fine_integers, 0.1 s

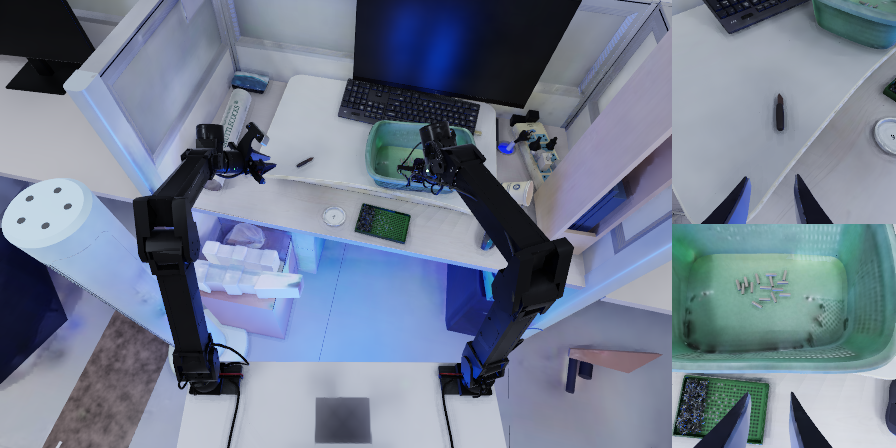R 446 -216 140, 56 -11 -82, -17 -99 2, 26. L 533 197 77, 49 -68 -55, -80 -60 3, 30. Camera -134 29 873, 51 -2 -86, 0 -100 2
44650,-21624,13971,29270,-2376,9101,2556,53301,19716,7706,21760,-10724,11572,3046

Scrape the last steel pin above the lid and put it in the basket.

44583,-21666,13890,29243,-2424,9071,2666,53421,19652,7883,21700,-10765,11616,3030
